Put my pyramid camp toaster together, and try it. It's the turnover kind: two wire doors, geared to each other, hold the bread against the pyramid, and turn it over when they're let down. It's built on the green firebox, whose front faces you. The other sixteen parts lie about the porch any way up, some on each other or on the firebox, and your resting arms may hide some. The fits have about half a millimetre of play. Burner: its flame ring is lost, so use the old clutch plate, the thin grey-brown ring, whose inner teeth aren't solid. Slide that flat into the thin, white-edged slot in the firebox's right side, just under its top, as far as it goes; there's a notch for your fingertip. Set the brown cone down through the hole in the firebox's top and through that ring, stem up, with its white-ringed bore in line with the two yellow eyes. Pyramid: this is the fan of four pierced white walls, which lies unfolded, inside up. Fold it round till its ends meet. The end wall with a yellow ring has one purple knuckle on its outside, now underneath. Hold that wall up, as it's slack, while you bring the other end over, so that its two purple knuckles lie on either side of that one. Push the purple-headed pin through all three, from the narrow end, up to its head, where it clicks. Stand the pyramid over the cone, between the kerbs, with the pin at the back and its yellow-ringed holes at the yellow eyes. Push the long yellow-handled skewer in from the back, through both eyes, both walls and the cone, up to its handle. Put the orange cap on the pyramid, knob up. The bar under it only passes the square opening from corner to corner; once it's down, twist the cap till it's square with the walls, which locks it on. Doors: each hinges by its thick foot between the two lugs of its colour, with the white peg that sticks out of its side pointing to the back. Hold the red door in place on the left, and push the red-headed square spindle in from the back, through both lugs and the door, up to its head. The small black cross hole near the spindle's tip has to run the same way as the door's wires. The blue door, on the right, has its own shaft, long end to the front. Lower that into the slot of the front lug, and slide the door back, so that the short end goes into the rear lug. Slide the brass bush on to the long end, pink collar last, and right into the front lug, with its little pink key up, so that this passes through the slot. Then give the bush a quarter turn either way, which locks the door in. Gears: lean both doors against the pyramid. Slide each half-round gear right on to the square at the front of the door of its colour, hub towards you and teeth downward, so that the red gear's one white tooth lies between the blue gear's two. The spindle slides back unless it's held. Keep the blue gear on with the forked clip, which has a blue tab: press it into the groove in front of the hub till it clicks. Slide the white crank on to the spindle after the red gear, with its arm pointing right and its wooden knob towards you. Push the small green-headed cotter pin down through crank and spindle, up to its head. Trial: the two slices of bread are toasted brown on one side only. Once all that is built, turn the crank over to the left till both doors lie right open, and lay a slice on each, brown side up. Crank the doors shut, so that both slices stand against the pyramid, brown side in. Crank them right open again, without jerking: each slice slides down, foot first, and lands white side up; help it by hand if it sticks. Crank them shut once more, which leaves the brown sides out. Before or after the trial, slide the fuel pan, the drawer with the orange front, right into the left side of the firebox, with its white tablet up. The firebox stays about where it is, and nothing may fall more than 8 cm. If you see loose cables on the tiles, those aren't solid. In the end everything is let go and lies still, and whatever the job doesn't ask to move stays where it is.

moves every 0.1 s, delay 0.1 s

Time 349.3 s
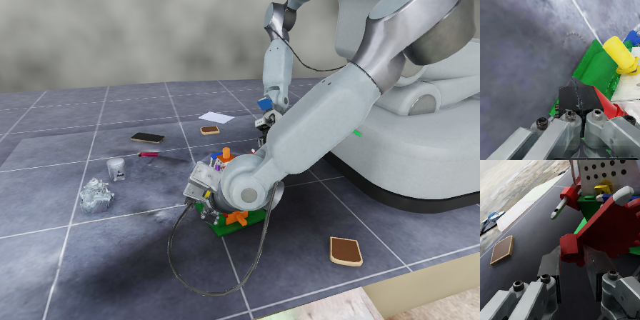C528 R524620459485538409421551534022e542521585 L476626409462571560531449580000e568509371

R507506473491515480490
R503506474492515481490
R504507475492515482490
R503506476492514484490
R503507477493514484490
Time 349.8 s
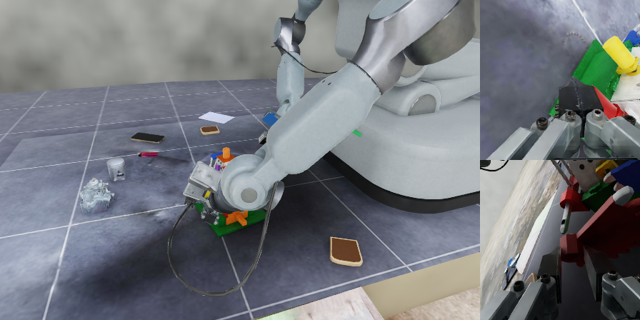C528 R526623445472532409454579541022e551532576 L476626409462571560531449580000e568509371

R501506481494511486490
R502504484495509489490
R500503491497506493490
R501502494498504496490
R499501498
